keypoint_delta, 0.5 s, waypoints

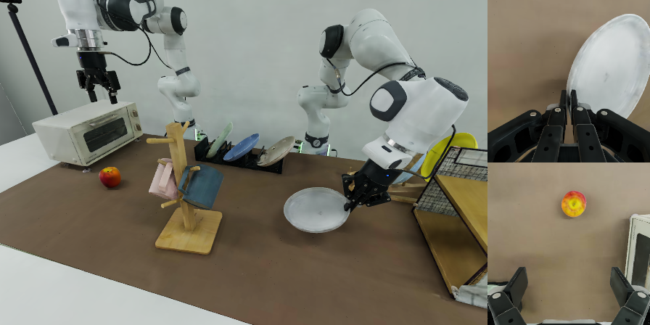R -481 221 781, 0 100 -6, -94 3 33, 88. L 289 420 476, -30 95 10, -91 -32 25, 7. Camera 529, 0 51 86, 100 0 0

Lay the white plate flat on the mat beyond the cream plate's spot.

L468557440458471517441476520
